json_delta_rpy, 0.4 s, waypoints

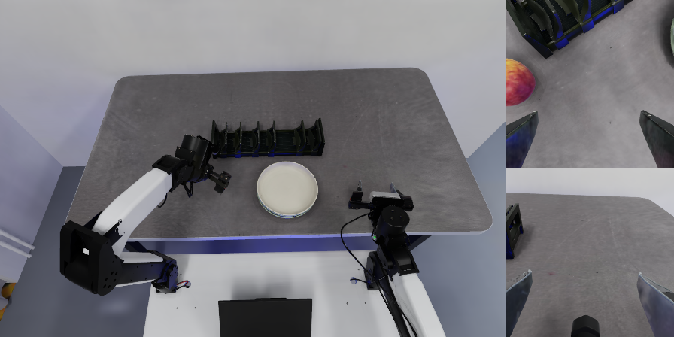R 238 -316 119, 97 -15 -21, -14 -99 2, 85. L 293 173 129, 50 -20 -84, -53 -84 -12, 84. Camera -193 31 904, 54 2 -84, -1 -100 -3

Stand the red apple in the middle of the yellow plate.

{"left": {"position": {"x": 67.7, "y": 82.0, "z": -27.8}, "rotation": {"roll": -6.7, "pitch": 1.6, "yaw": 25.8}, "grip": 1.00}}
